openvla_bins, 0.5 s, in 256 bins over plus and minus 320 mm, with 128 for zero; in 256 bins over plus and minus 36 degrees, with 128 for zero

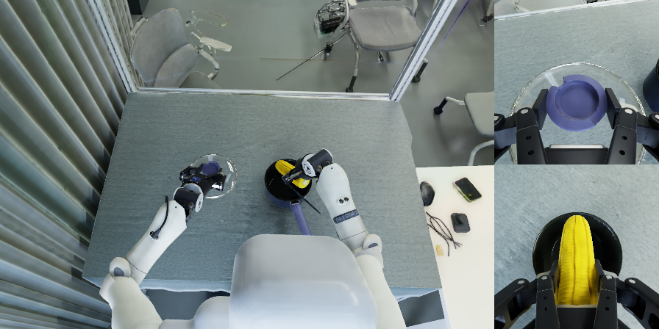R 153 31 1197, -22 17 96, 82 -50 28, 46. L -117 15 1178, 24 -40 88, 96 25 -15, 62. Camera 1227, 0 -48 -88

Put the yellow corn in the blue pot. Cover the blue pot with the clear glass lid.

126 135 148 129 128 129 3 128 128 128 128 128 128 59
